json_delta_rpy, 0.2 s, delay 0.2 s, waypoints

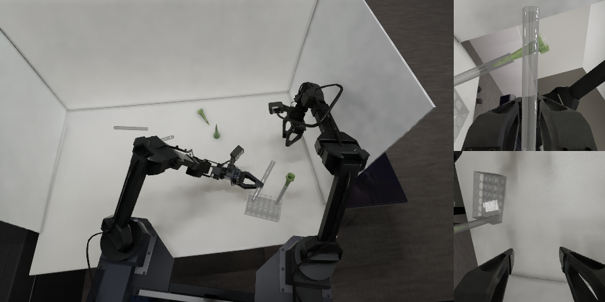R 415 -225 179, -43 20 -88, 90 3 -43, 51. L 218 -125 176, -27 -96 5, -23 12 97, 14. Camera -107 -23 990, 48 3 -87, 9 -100 2

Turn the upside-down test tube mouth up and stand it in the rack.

{"right": {"position": {"x": 0.7, "y": -0.8, "z": -0.2}, "rotation": {"roll": -0.4, "pitch": 0.1, "yaw": -0.2}, "grip": 0.77}, "left": {"position": {"x": 7.1, "y": 10.6, "z": -10.0}, "rotation": {"roll": -16.3, "pitch": -32.4, "yaw": 4.1}, "grip": 0.00}}
